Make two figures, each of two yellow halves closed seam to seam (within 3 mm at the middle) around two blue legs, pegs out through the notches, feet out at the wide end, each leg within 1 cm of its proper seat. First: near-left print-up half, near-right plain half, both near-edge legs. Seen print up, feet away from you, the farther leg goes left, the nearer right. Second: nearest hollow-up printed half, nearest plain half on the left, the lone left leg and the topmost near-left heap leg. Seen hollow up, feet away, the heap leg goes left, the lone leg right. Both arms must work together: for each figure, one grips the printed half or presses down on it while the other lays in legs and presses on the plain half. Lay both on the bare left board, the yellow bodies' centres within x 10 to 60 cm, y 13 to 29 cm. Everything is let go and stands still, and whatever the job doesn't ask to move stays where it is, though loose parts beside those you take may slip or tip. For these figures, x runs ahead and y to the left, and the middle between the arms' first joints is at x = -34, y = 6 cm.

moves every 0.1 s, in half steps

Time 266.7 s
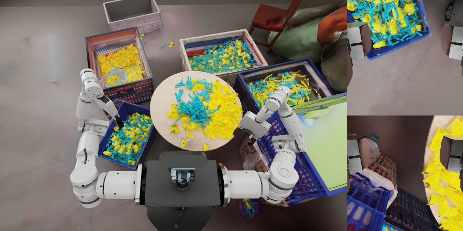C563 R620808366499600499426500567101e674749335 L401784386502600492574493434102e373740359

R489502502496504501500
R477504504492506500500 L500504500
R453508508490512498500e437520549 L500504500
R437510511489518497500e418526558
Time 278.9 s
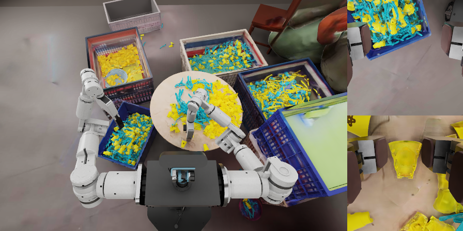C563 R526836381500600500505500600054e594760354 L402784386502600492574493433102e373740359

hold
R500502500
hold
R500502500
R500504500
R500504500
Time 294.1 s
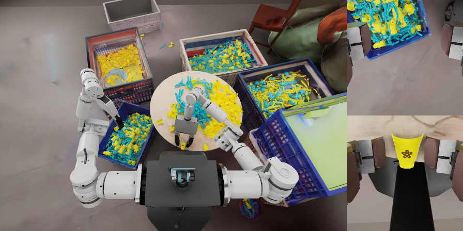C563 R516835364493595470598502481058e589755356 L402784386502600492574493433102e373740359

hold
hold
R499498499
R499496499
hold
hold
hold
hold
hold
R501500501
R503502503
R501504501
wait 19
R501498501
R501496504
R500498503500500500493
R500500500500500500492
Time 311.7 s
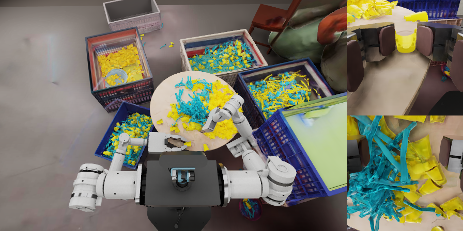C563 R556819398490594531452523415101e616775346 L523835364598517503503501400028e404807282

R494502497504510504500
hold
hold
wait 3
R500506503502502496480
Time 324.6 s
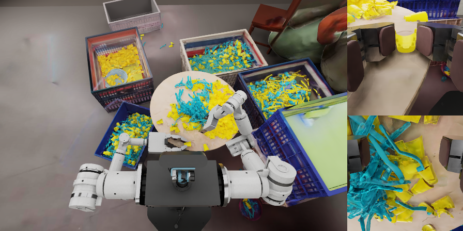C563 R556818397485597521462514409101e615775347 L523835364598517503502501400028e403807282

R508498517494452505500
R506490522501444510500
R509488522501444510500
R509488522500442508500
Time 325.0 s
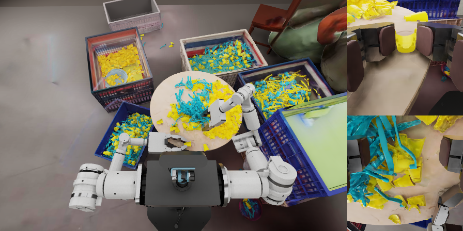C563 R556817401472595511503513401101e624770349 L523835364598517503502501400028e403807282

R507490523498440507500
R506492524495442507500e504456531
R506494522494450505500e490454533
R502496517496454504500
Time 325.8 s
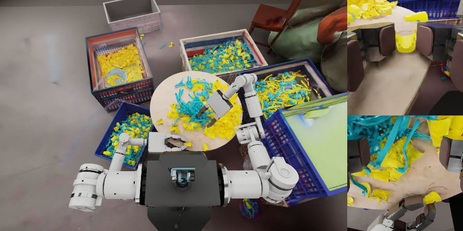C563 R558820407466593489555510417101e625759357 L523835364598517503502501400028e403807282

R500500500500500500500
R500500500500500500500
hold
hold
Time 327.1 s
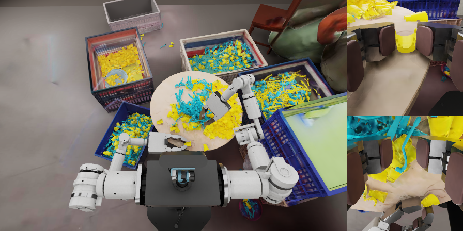C563 R556820406470595493558512420033e624761356 L523835364598517503502501400028e403807282

R475508485510490491493e465518494
R475510485510492491500e464518492
R471508483510492491491
R478510485510492491487
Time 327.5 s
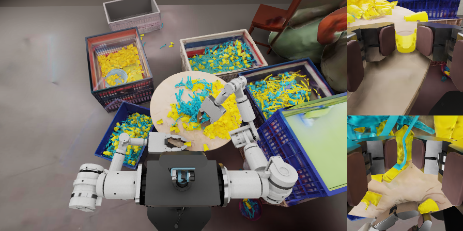C563 R551822403477597498564514424025e618764355 L523835364598517503502501400028e403807282

R481510488509492492493
R486516491504496496500
R490520495
R493524498
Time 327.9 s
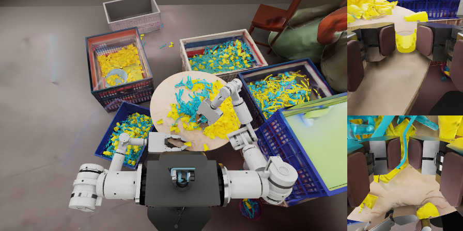C563 R548826401480598501566514426022e616766353 L523835364598517503502501400028e403807282

R496524498e486516491
R499514499e488510492
R497502497
hold
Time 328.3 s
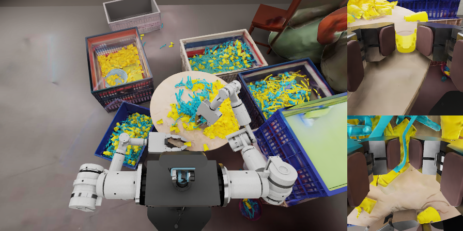C563 R548829401480598501566514426023e614768352 L523835364598517503502501400028e403807282

hold
hold
hold
hold
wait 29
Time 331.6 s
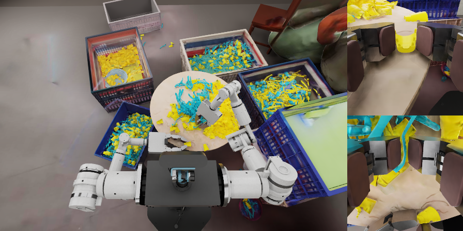C563 R548829401480598501566514426022e614768352 L523835364598517503502501400028e403807282

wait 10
R499502501
R497504500
R499504499
R497504500
R497506500
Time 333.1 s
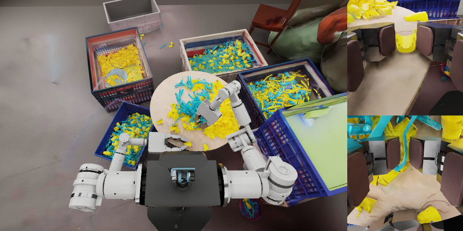C563 R548829401480598501566514426023e614768352 L523835364598517503502501400028e403807282

R499506499
R499506499
R497504500
R497504500
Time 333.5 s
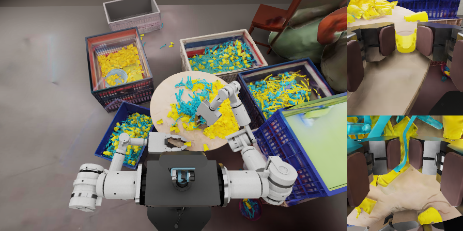C563 R547830401480598501566514426022e614769352 L523835364598517503502501400028e403807282

R499504501
R500504500
R499504499
R497506500
R500500500
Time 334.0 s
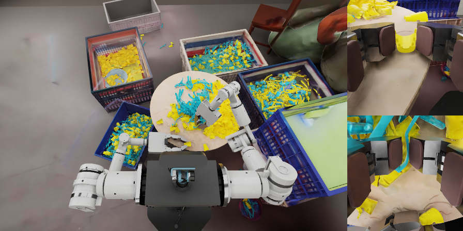C563 R547830402479598501566515426022e614769351 L523835364598517503502501400028e403807282

R500500500
R501496501
R501496499
hold
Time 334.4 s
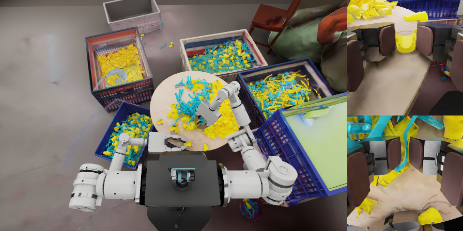C563 R547830401480598501566514426022e614769351 L523835364598517503502501400028e403807282

hold
hold
R500502500508502503500
R499502499517504504500
R500506494518504502500
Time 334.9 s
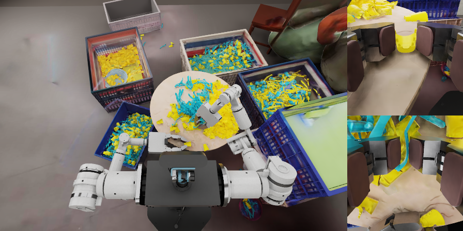C563 R547830401478597509565521427022e616773348 L523835364598517503502501400028e403807282

R499506493517502504500
R499506496517502504500
R499506496517502504500
R499506496510502502500
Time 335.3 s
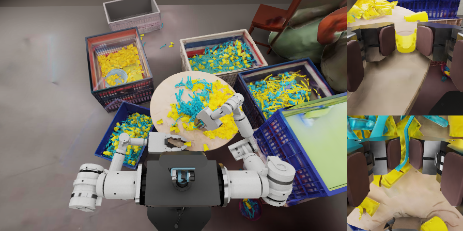C563 R546831400476595520563531429022e620780341 L523835364598517503502501400028e403807282

R502506496e517500498
Re517492507
R504502502
hold
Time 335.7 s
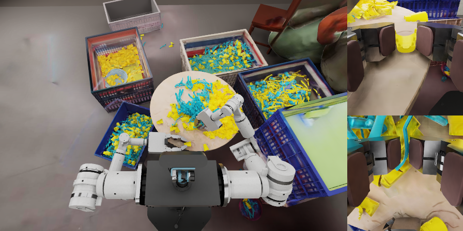C563 R546831400476595521563532429022e622780341 L523835364598517503502501400028e403807282

hold
hold
hold
hold
hold
R500498500
R501496499
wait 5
R500500497
R502500496
R503500497
R503500497
R503502497500500500490
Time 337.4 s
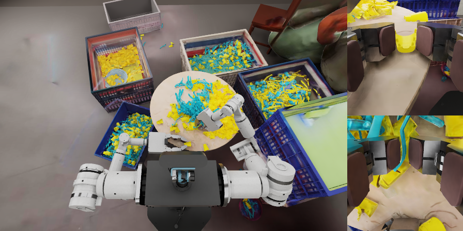C563 R547831399476595521563532429023e622780341 L523835364598517503502501400028e403807282

R501502499500500500490
R501502499
R500502500e511496501
Re511496503
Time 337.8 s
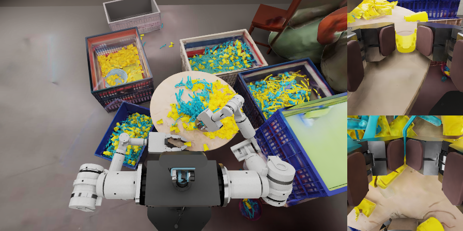C563 R547832399476595521562531429011e624780340 L523835364598517503502501400028e403807282

hold
hold
hold
hold
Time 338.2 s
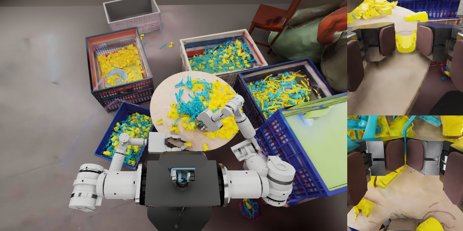C563 R547832399476595521563531429012e624780341 L523835364598517503502501400028e403807282

R500500500500500500505
hold
hold
hold
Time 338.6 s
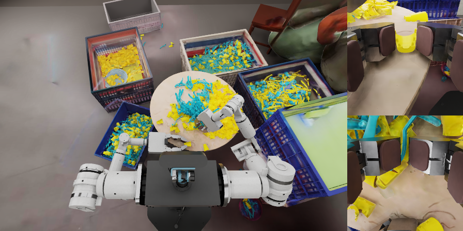C563 R547832399476595521563531429012e624780341 L523835364598517503502501400028e403807282

hold
hold
hold
hold
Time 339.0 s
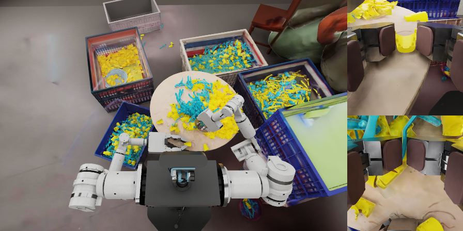C563 R547832399476595521563531429013e624780341 L523835364598517503502501400028e403807282

hold
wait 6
R500492500
R500482500
R504478502499508496500
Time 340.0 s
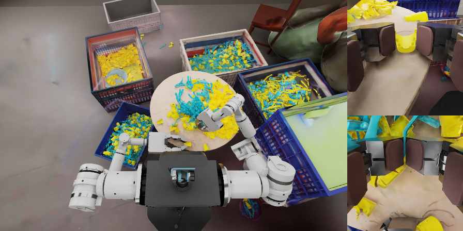C563 R548830399477595521562531428013e623778342 L523835364598517503502501400028e403807282

R508480503495516491500
R517484507492534483500
R525488507490550474500
R524488508489556473511
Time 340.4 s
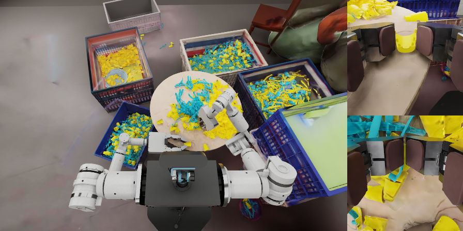C563 R553827399494598519545520413013e613772349 L523835364598517503502501400028e403807282

R525488510487558471511e425418551
R526490508487554471500e435412548
R532490512489550473500
R522500510492532483500
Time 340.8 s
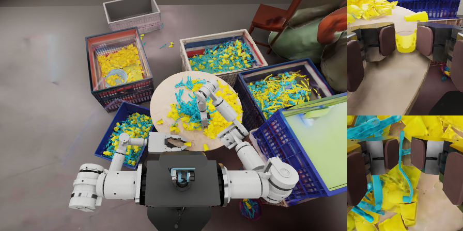C563 R559826402521598506505504400023e598755358 L523835364598517503502501400028e403807282

R514508506498514491500
R511512506e515482511
R510516505e524486511
R514510506
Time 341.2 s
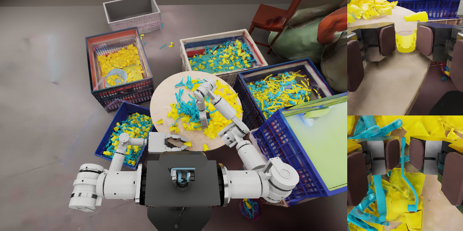C563 R561828403524597504502504400023e599752360 L523835364598517503502501400028e403807282

R504504502
hold
hold
hold
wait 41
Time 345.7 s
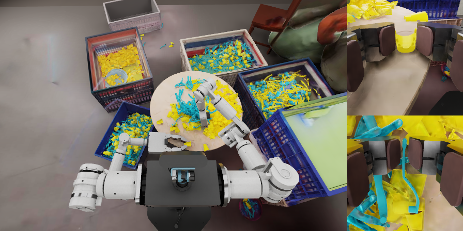C563 R561828403524597504502504400023e599752360 L523835364598517503502501400028e403807282

hold
hold
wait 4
R501504501
R501506501
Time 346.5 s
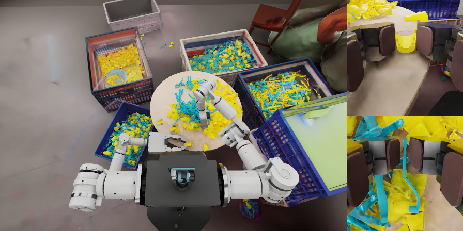C563 R561829403524597505502504400023e599752360 L523835364598517503502501400028e403807282

R503508500
R504510502
R504508502
R503506500
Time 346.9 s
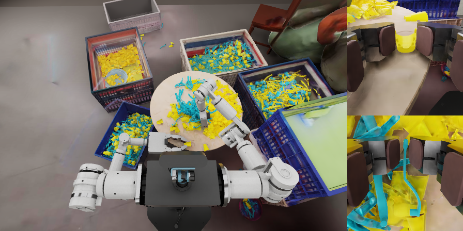C563 R562830403524597504501504400023e599753359 L523835364598517503502501400028e403807282

R500506500e507494505
R503508500e507494505
R506508503
R503506500
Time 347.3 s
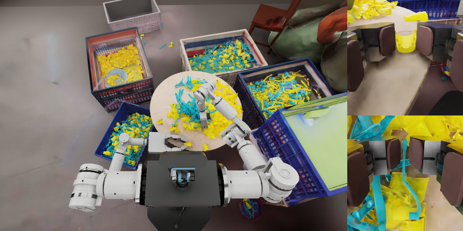C563 R562832403524597504502504400023e601753360 L523835364598517503502501400028e403807282

R501504499
R501504501
R501506501
R503506500
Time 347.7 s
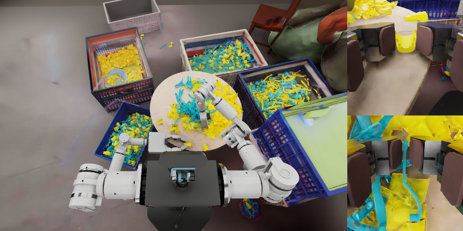C563 R562833403524597504502504400023e601753359 L523835364598517503502501400028e403807282

R501504501
R501504501
hold
R501504499
R500502500
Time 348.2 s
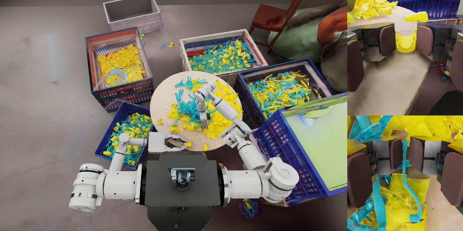C563 R562833403524597504502504400023e601753359 L523835364598517503502501400028e403807282

hold
hold
R501500501
R500498500
hold
hold
hold
R500498500
R499496499
R499496499
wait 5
R500500500500500494494
R500502500501500489494
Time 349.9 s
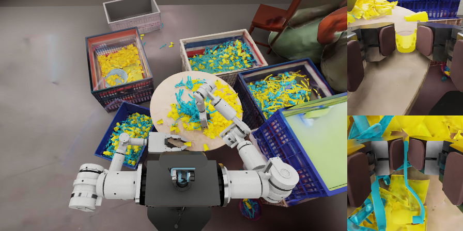C563 R563833403526596504501504400017e599753359 L523835364598517503502501400028e403807282

R500502500499500487500
R499502501499500487500
R497502500501500489500
R497502500501500489500
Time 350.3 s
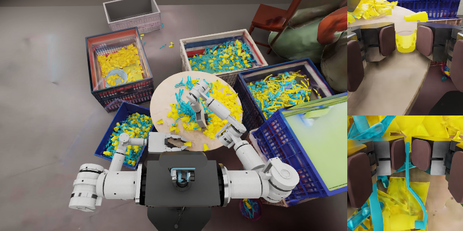C563 R563834403535594504501503400017e592750359 L523835364598517503502501400028e403807282

R500502500500500492500
R500500500500500500500
R500500500500500500500
hold
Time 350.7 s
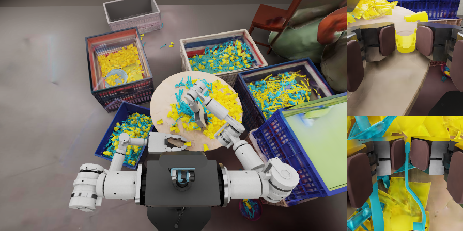C563 R563834403537593504501504400017e590749359 L523835364598517503502501400028e403807282

hold
hold
hold
R500500500500500500493
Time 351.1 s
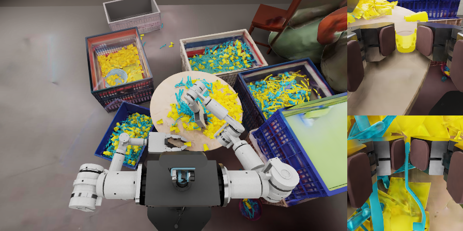C563 R563834403537593504501504400015e590749359 L523835364598517503502501400028e403807282

R500500500500500500493
R500500500
R499502499
hold
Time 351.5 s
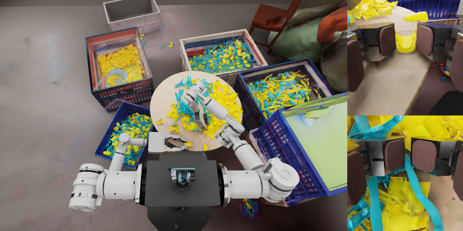C563 R563834403537593504501504400010e590749359 L523835364598517503502501400028e403807282

R501500499500500500505e507490505
Re507490505
hold
hold
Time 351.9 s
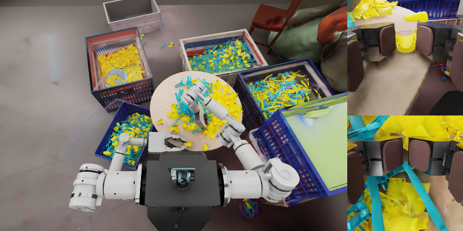C563 R563834403538593504501504400011e590748359 L523835364598517503502501400028e403807282

hold
hold
hold
hold
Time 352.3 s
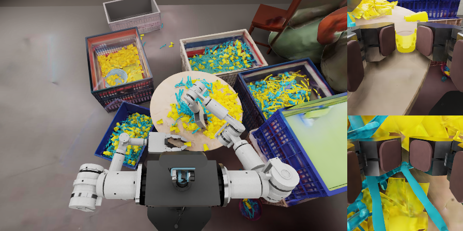C563 R563834403537593504501503400010e590748359 L523835364598517503502501400028e403807282

hold
hold
R500500500500500500505
hold
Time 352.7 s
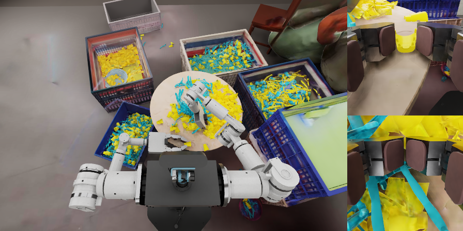C563 R563834402537593504501503400010e590748359 L523835364598517503502501400028e403807282

hold
R500500500500500500505
hold
hold
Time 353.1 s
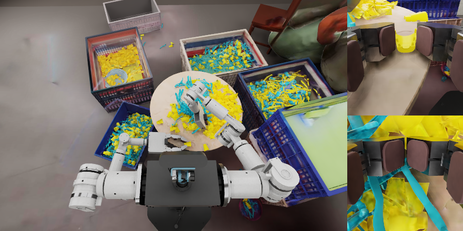C563 R563834402537593504501503400009e590748359 L523835364598517503502501400028e403807282

R500500500500500500505
hold
hold
hold
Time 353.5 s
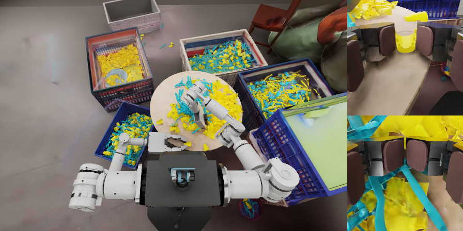C563 R563834402537593504501503400010e590748359 L523835364598517503502501400028e403807282

hold
hold
hold
hold
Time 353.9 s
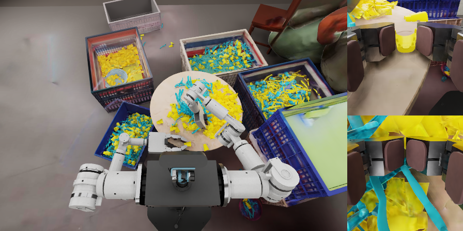C563 R563834402537593504501503400009e590748359 L523835364598517503502501400028e403807282

hold
hold
hold
hold
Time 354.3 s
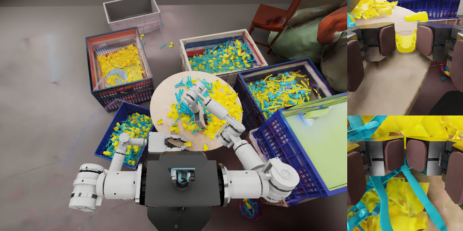C563 R563834402537593504501503400010e590748359 L523835364598517503502501400028e403807282

hold
hold
hold
hold
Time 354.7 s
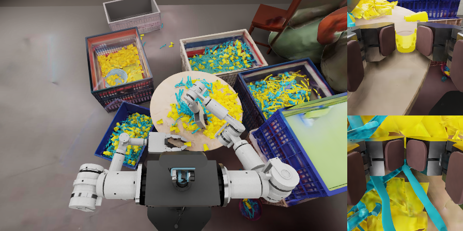C563 R563834402537593504501503400010e590748359 L523835364598517503502501400028e403807282

hold
hold
hold
hold
R497496500500500500513
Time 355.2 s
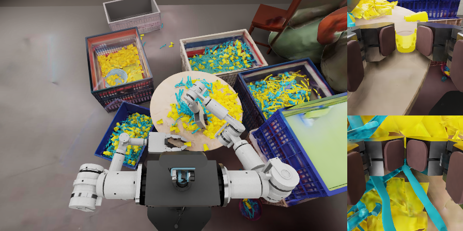C563 R563834403537593504501503400013e590748359 L523835364598517503502501400028e403807282

R497492500500500500513
R494486500500500500505
R493482498
R489476497
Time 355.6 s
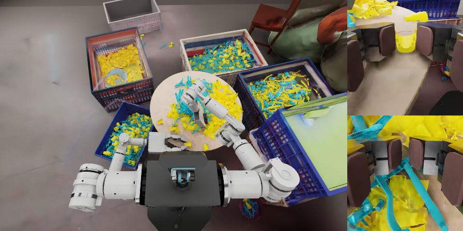C563 R562832403538593504502504400021e590747360 L523835364598517503502501400028e403807282

R488474495
R486474494497492508509
R486476494495486515509
R486480496491476529518
